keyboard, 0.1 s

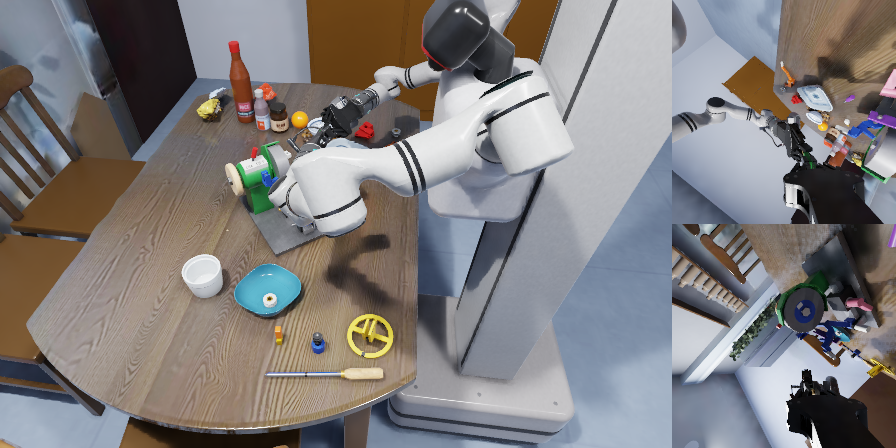R -31 571 892, -55 -8 -83, 57 69 -44, 11. L -39 558 860, 14 21 97, -78 63 -2, 8. Camera 807, -1 71 70, 100 1 0

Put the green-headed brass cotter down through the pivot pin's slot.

R> d6 f1 w8 z6 L> x8
